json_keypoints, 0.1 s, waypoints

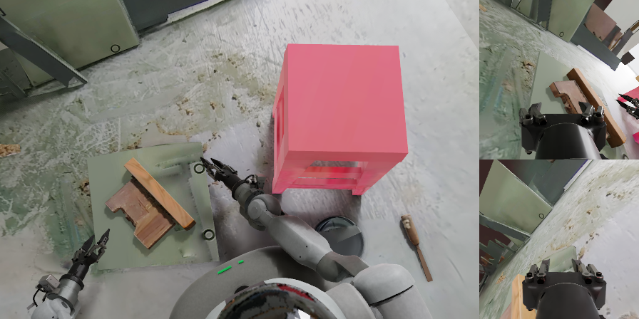R 555 -54 95, 85 31 -42, -11 -68 -73, 47. L 455 356 100, 68 -53 -50, -16 -78 61, 79. Camera 121 12 1500, 27 -11 -96, -39 -92 0
{"right": {"points": [452.7, -91.5, 145.5, 558.6, -31.4, 119.4, 551.3, -76.4, 70.9]}, "left": {"points": [373.0, 420.3, 159.9, 446.8, 318.0, 129.6, 462.8, 394.9, 69.8]}}

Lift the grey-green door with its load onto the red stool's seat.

{"right": {"points": [469.9, -87.0, 130.4, 576.8, -27.8, 106.8, 568.9, -70.1, 56.9]}, "left": {"points": [382.3, 434.0, 145.7, 455.8, 331.3, 116.7, 470.6, 405.9, 55.1]}}
